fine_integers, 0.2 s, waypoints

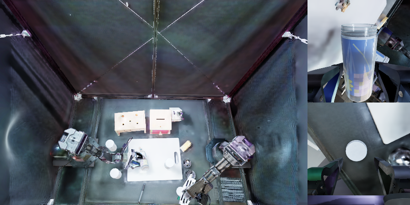R -231 -189 53, 0 1 -100, 90 -44 -1, 62. L -64 58 73, 0 -93 -37, 51 -32 80, 48. Camera -229 18 1237, 45 -2 -89, 1 -100 2
-23102,-18877,5270,-26610,-16511,-61,6247,-6361,5825,7262,18941,5161,-3501,4772

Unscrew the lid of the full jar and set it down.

-23110,-18867,5274,-26609,-16484,-81,6280,-6392,5601,7393,18890,5054,-3434,492
